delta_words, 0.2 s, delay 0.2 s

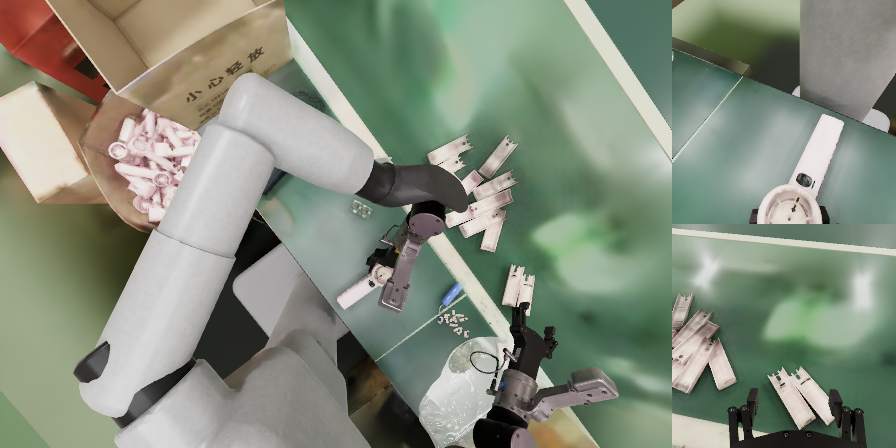R 427 614 -244, 58 55 60, 72 0 -69, 71. L 124 719 -163, -18 77 -61, -93 8 37, 60. Camera 762, 1 100 -7, 100 -1 0

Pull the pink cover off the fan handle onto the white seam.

R left 39 down 44 away 17 tipaway 4 ccw 2 tipright 3 close 6 L right 4 up 7 away 11 tipnear 2 ccw 7 close 41
